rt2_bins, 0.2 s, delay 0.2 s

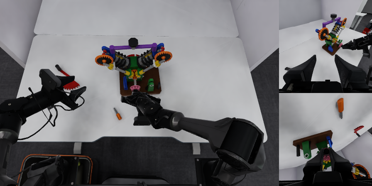R 301 10 110, 63 31 -71, -10 94 33, 17. L 287 226 237, 65 -58 -48, -67 -74 0, 57. Camera -1 3 849, 39 -1 -92, 1 -100 2

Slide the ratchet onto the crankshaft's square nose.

0 128 128 128 128 128 128 255 128 128 128 128 128 128 107
